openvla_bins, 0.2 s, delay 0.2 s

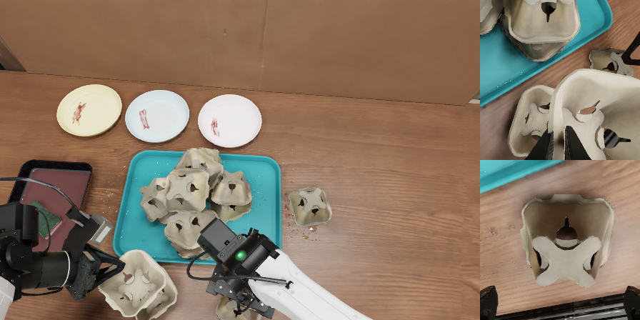R 4 274 706, -8 55 83, 93 34 -14, 85. L -232 200 652, 65 18 74, 69 27 -67, 8. Camera 847, 2 -47 -88

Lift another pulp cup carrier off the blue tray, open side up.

128 129 128 127 129 128 233 127 130 132 132 128 131 0
